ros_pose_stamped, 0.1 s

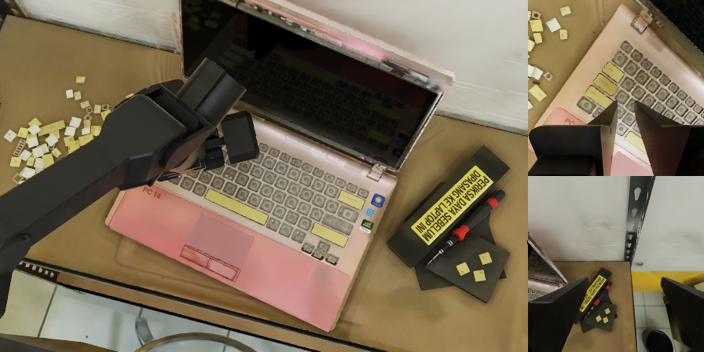R 356 -311 263, 74 1 -67, 0 -100 -1, 85. L 367 159 52, 26 3 -97, 45 -89 9, 19. Camera 127 -4 877, 27 7 -96, 25 -97 0
right_pose: {position: {x: 0.3560, y: -0.3110, z: 0.2633}, orientation: {x: -0.914, y: 0.003, z: -0.406, w: 0.005}}
right_gripper: {position: 0.0851}
left_pose: {position: {x: 0.3666, y: 0.1587, z: 0.0517}, orientation: {x: 0.963, y: 0.235, z: 0.129, w: 0.017}}
left_gripper: {position: 0.0194}

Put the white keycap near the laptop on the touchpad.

right_pose: {position: {x: 0.3559, y: -0.3109, z: 0.2636}, orientation: {x: -0.913, y: 0.003, z: -0.407, w: 0.006}}
left_pose: {position: {x: 0.3282, y: 0.2448, z: 0.0410}, orientation: {x: 0.911, y: 0.402, z: 0.089, w: -0.017}}
left_gripper: {position: 0.0192}
